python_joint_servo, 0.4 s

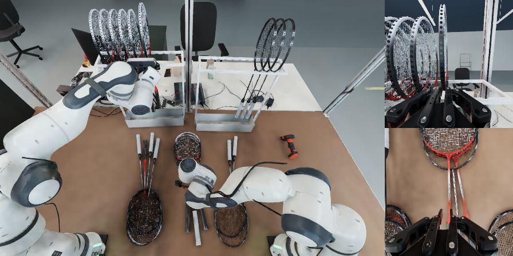R joints 58 28 2 -113 -3 143 60, 307 16 80, 3 2 -100, 4 -100 -1, 24. L joints -11 19 -19 -83 116 144 -112, 798 226 618, 100 6 4, 6 -100 0, 10. Camera 6 8 1116, 58 -2 -81, 1 -100 3
right.servo_j([1.009, 0.491, 0.039, -1.968, -0.056, 2.490, 1.054])
right.gripper.move(0.024)
left.servo_j([-0.199, 0.335, -0.330, -1.451, 2.025, 2.519, -1.957])
left.gripper.move(0.010)

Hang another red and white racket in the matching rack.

right.servo_j([1.015, 0.543, 0.025, -1.955, -0.066, 2.512, 1.075])
left.servo_j([-0.191, 0.314, -0.325, -1.504, 2.025, 2.517, -1.993])
left.gripper.move(0.000)
